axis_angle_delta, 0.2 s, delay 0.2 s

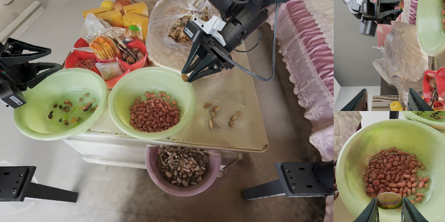R 221 -83 146, -36 71 -60, 88 47 3, 24. L 227 236 184, 23 -97 -1, -1 0 -100, 40. Camera -68 -20 437, 53 -2 -85, -2 -100 1

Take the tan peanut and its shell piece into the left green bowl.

right position: 1.4 7.9 2.5; rotation: 0.81 0.49 -0.33 12.5; gripper: 2.2
left gripper: 4.1
